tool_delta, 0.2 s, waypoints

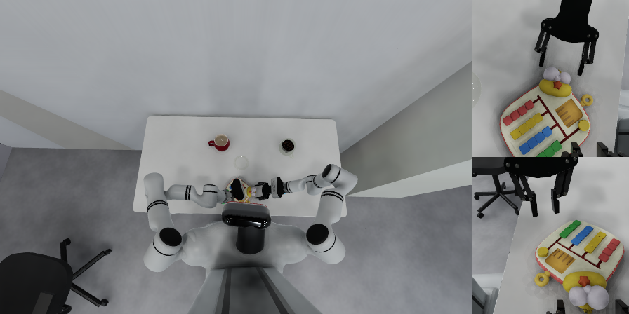R 116 1227 191, -70 71 0, 1 1 100, 62. L -14 1173 138, 25 97 5, 20 -1 -98, 24. Camera 1264, 0 95 30, 100 0 0

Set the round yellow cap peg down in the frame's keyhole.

R503501480500500500501 L482491475500500500499
